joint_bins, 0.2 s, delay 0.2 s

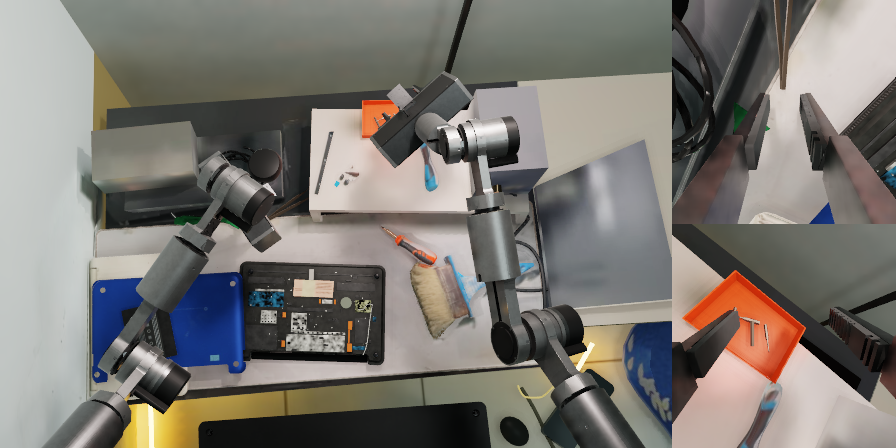R joints 155 -108 -76 -40 -18 68 -34, 680 -138 144, 58 9 -81, 55 -78 30, 64. L joints -130 -108 125 -59 -12 95 19, 513 132 52, 6 -9 -99, -86 -52 0, 21. Camera 159 8 1310, 26 -1 -97, -7 -100 0

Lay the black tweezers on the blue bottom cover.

128 128 128 128 128 128 128 176 127 128 128 131 127 124 130 62
